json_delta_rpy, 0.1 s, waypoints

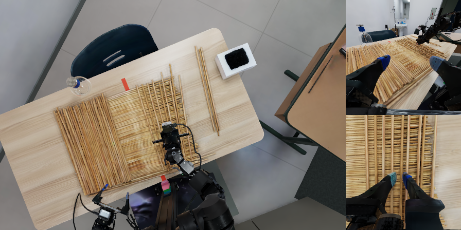R 319 -122 40, 63 -11 -77, -16 -99 1, 12. L 151 188 135, 72 -70 3, -70 -72 3, 91. Camera 314 -139 1356, 4 -2 -100, -39 -92 0

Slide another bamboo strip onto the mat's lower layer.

{"right": {"position": {"x": -1.8, "y": 0.8, "z": -6.0}, "rotation": {"roll": 0.3, "pitch": -0.1, "yaw": -0.1}, "grip": 0.13}}
